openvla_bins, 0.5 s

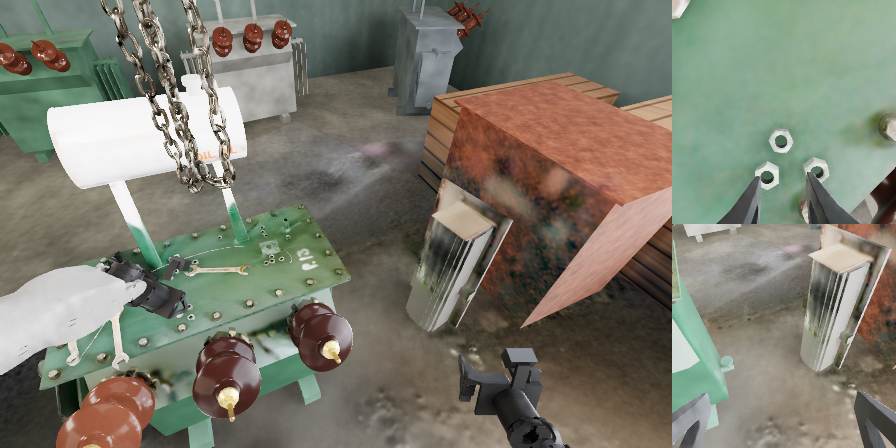R 289 267 643, -2 -35 93, 100 1 3, 89. L -397 211 840, 14 47 87, 92 26 -29, 27. Base. Camera 775, 1 -72 -69

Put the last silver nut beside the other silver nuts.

128 128 128 128 128 128 252 110 107 85 130 124 127 81 128 128 128
